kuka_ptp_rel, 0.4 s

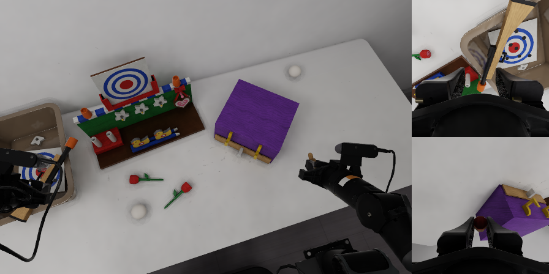R joints -10 55 -18 13 18 0, 233 -323 129, 61 -4 -79, 30 94 18, 19. L joints 12 91 -67 -14 54 42, 360 316 190, 35 -10 -93, 43 90 6, 43. Camera 130 -7 767, 37 -11 -92, -30 -96 0

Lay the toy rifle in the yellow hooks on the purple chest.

R: PTP_REL {A1 -0.04, A2 -5.15, A3 -5.79, A4 -5.28, A5 11.37, A6 0.39}
R: GRIP(0.0)
L: PTP_REL {A1 0.23, A2 9.05, A3 -9.72, A4 -0.35, A5 4.42, A6 4.92}
L: GRIP(44.1)
